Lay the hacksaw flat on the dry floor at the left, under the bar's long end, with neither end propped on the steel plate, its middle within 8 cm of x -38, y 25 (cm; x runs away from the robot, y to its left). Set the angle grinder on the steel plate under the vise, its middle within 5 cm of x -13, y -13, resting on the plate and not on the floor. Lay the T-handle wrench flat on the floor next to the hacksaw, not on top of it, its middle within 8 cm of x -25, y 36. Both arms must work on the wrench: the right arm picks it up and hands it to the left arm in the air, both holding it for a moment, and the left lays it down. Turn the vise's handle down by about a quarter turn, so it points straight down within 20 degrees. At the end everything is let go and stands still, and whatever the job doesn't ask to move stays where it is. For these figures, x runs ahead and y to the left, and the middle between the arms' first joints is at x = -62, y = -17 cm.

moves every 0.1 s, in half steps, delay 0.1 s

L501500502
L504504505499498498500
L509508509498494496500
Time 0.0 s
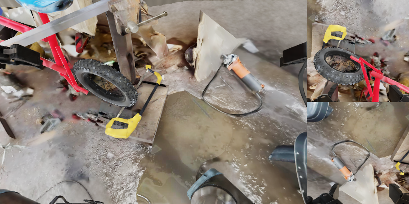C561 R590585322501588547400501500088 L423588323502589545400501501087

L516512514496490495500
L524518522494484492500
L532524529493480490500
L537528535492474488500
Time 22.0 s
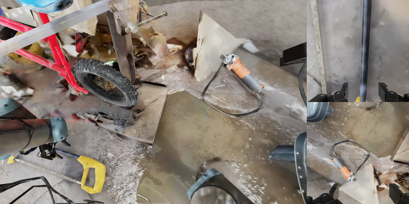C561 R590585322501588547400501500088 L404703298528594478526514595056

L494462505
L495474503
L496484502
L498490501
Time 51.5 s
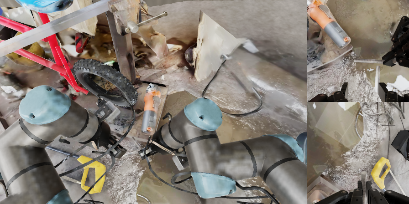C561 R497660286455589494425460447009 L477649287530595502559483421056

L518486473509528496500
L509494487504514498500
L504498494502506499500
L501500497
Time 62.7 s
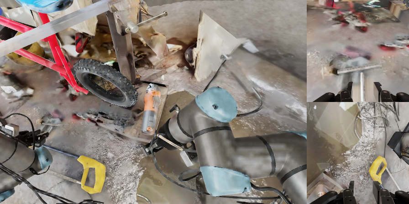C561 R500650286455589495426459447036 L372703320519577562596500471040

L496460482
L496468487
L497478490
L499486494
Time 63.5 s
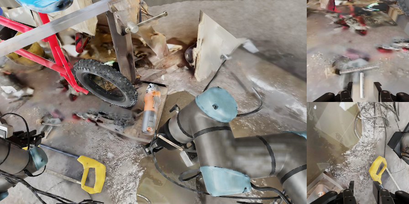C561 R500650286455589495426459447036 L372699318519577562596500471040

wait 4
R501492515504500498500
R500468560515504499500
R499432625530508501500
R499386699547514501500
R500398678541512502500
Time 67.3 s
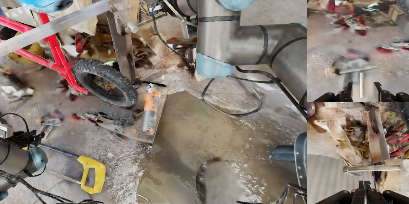C561 R505587381459558571413500450002 L372698318518577562596500471040

R496538524
R499542516
R501546511
R503550505
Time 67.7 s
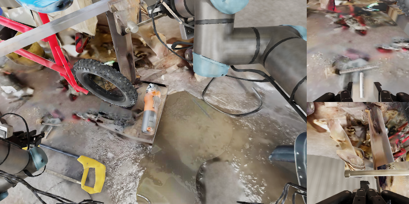C561 R505591384460557571413500451000 L372698318519577562596500471040

R502550504
R501552502
R499552498
R496552495
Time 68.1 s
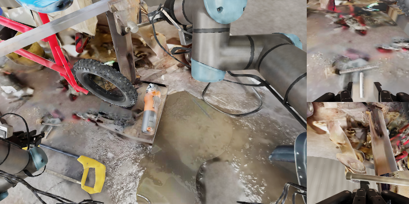C561 R505597385460557571413500451000 L372698318519577562596500471040

R495552494
R492552493
R488552490
R486550489
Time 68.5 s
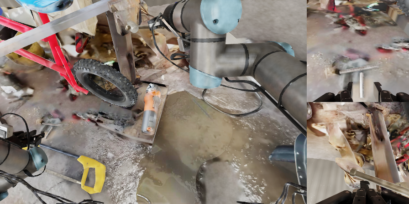C561 R505602384460557571413500451000 L372698318519577562596500471040

R482550486
R480548485
R477546485
R476544483
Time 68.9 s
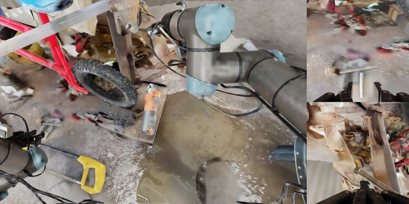C561 R503608383460557571413500451000 L372698318519577562596500471040

R473542482
R472542480
R469540477
R466538476
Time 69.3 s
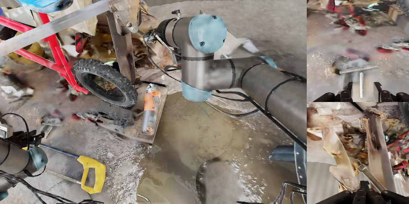C561 R500612381460557571413500451000 L372698318519577562596500471040

R466534476
R465532475
R465528475
R465526475
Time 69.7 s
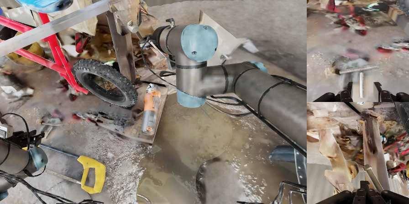C561 R497616379460557571413500451000 L372698318519577562596500471040

R465524475
R465522475
R481512474
R496504473
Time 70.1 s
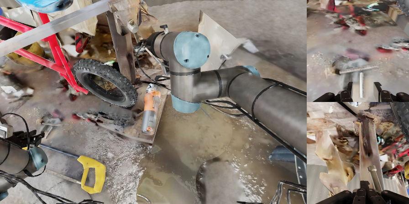C561 R493618376460557571413500451000 L372698318519577562596500471040

R509494473
R520484472
R525478474500498500517
R526476476500498500517
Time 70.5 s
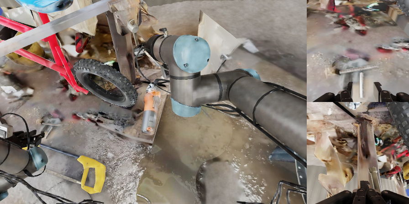C561 R494618373460557571413500451000 L372698318519577562596500471040

R526472476500498500532
R524470477500500500532
R524468477500500500529
R523466478500500500523
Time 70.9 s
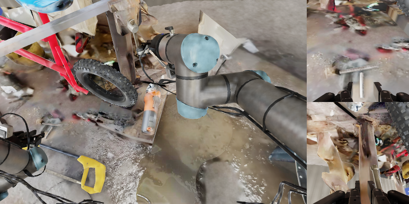C561 R497614371459557571413500450027 L372698318519577562596500471040

R523466478500500500513
R523468478500500500508
R516476483
R512484488
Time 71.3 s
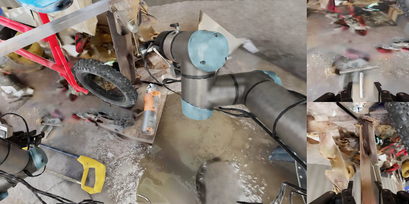C561 R500610369459557571413500451040 L372698318519577562596500471040

R505492493
R502496495
R500498496
hold
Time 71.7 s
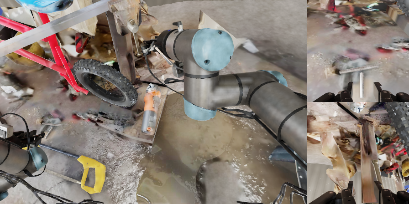C561 R501609368460557571413500451040 L372698318519577562596500471040

hold
hold
hold
hold
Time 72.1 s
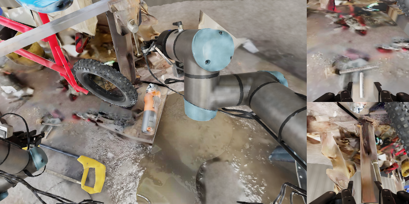C561 R501609367459557571413500451040 L372698318519577562596500471040

hold
hold
hold
hold
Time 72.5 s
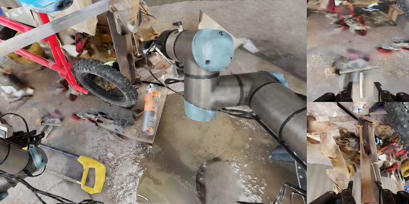C561 R501609367459557571413500451040 L372698318519577562596500471040

hold
hold
hold
hold
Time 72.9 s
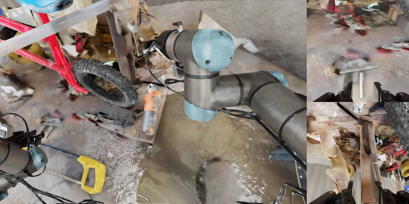C561 R501609367459557571413500451040 L372698318519577562596500471040

hold
hold
hold
hold
